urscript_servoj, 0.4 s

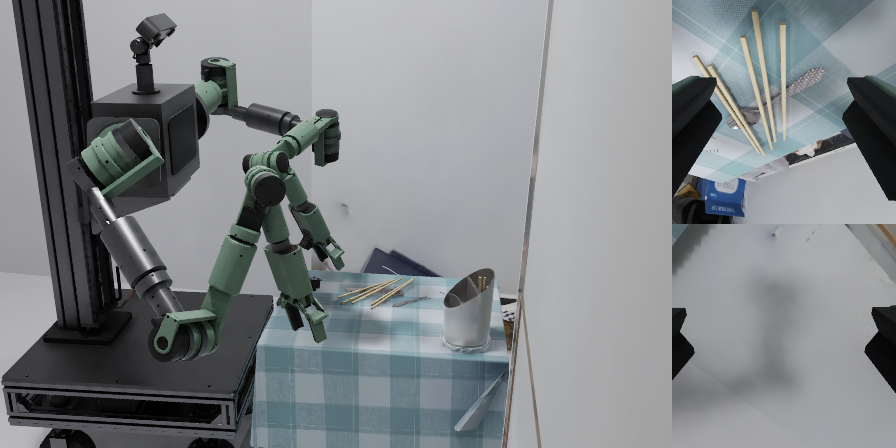R joints 126 -61 -71 -118 44 141 -16, 408 -449 176, 27 1 -96, 61 -78 16, 75. L joints 2 102 2 -86 -72 103 25, 396 57 121, 34 30 -89, -68 74 -1, 59. Camera 599 -1777 901, -10 93 -34, 99 10 0
servoj([2.2006, -1.0677, -1.2461, -2.0563, 0.7653, 2.4569, -0.2754]) # right
rq_move(0) # right
servoj([0.0341, 1.7731, 0.0290, -1.4996, -1.2619, 1.8014, 0.4424]) # left
rq_move(55) # left

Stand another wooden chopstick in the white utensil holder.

servoj([0.0654, 1.7731, 0.0532, -1.4876, -1.2378, 1.7736, 0.4388]) # left
rq_move(52) # left
